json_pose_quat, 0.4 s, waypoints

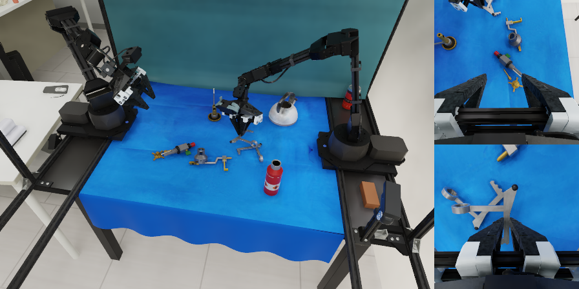R -2 -74 55, -32 -1 -95, 44 89 -15, 9. L -87 232 232, -1 -72 -70, -100 2 -1, 55. Camera -819 -128 792, 70 13 -70, 17 -99 -1
{"right": {"position": [-0.002, -0.074, 0.055], "rotation": [0.155, -0.235, -0.959, 0.041], "gripper": 0.009}, "left": {"position": [-0.087, 0.232, 0.232], "rotation": [0.275, 0.644, -0.659, 0.275], "gripper": 0.055}}

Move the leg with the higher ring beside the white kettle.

{"right": {"position": [-0.001, -0.070, 0.063], "rotation": [0.156, -0.233, -0.960, 0.029], "gripper": 0.000}, "left": {"position": [-0.087, 0.233, 0.231]}}
